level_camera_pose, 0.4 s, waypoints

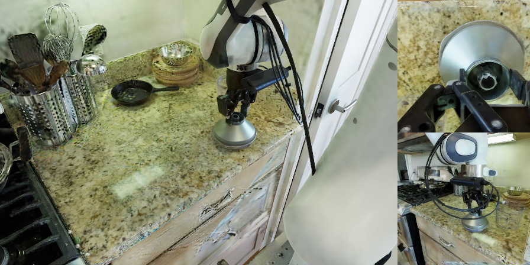R 112 495 683, 1 100 0, -78 0 -62, 57. Camera 580, 0 63 78, 100 0 0
R528624421501600500422500438057

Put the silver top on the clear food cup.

R528591427501600500414500450016
